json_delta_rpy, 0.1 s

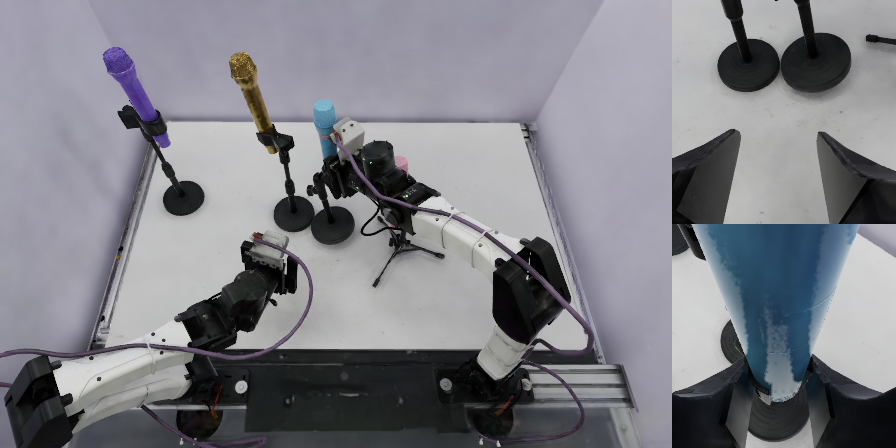R 410 23 225, 70 63 -34, 67 -74 -1, 38. L 235 128 166, 92 -30 -25, -32 -95 -1, 60. Camera -162 14 960, 51 0 -86, 0 -100 0

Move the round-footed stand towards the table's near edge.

{"right": {"position": {"x": -12.8, "y": 6.8, "z": -2.8}, "rotation": {"roll": 0.4, "pitch": -0.5, "yaw": 1.2}, "grip": 0.00}, "left": {"position": {"x": 0.4, "y": 1.9, "z": -11.6}, "rotation": {"roll": 0.0, "pitch": 0.1, "yaw": -1.4}, "grip": 0.56}}
